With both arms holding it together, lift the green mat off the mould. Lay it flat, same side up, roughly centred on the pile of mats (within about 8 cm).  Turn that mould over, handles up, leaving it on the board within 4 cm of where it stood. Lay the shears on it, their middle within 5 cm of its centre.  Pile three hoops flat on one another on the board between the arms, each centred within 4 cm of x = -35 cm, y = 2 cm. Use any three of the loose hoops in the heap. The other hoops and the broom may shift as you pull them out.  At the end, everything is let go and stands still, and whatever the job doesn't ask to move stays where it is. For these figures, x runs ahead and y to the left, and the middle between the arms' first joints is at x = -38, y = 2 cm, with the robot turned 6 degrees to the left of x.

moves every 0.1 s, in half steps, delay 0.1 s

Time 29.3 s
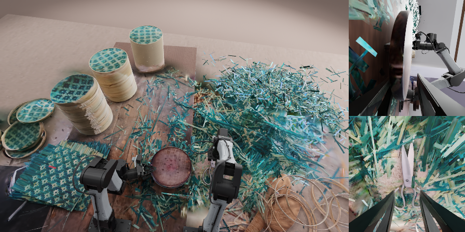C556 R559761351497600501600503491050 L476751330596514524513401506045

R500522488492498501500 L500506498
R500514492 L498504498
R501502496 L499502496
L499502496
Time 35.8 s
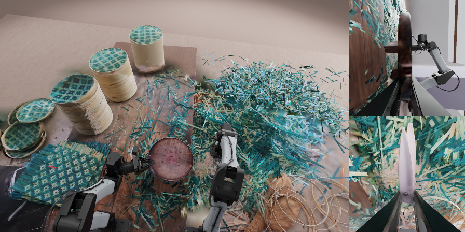C556 R560747349497600498600503491026 L476724332596513527515401495018

L505484485513508534490
L508480480513510536490
L510474476518512541490
L512466475521514545490
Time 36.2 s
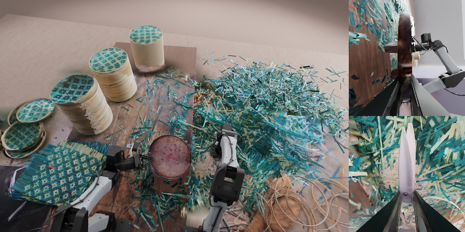C556 R560747349497600498600503491026 L476720334592527528531406487018

L511464473525516546490
L511464473525516546490
L511468471525516546490
L513470471527516546490
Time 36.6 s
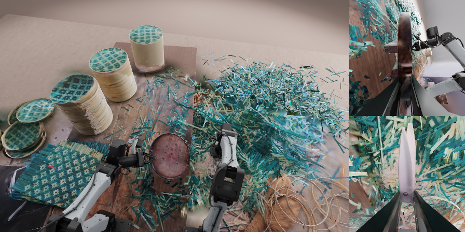C556 R560747349497600498600503491026 L477715334585545529552418475018

L511468471529518545490
L512464475531518543490
L510464480533518543490
L513466483534516542490
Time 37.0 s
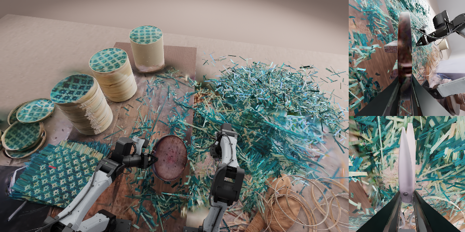C556 R560747349497600498600503491026 L479712331574561529567437461018

L513474485534516542490
L512478490534516542490
L511482494534514542490
L509482496536512542490
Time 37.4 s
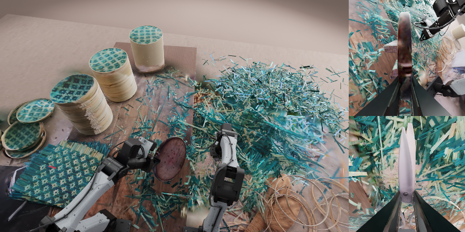C556 R560747349496600498600503491026 L482709329563571533574459447018

L510482498538512542490
L510480500540512541490
L509482502542512541490
L507482505546510540490
